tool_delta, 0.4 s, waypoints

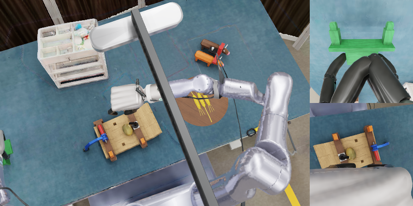R -114 1069 365, -16 94 -31, -97 -21 -14, 22, tips -13 98 111, -31 114 141, -31 74 86, -43 74 67, -58 71 57. L -541 1185 272, 27 96 9, -37 2 93, 55, tips 24 88 127, 45 130 145, 34 77 77, 47 83 63, 62 81 51. Camera 1262, 0 94 35, 100 0 0

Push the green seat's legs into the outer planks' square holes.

R535594501504529490506t500500500i500500500m500500500 L421477495505468499456t500500500
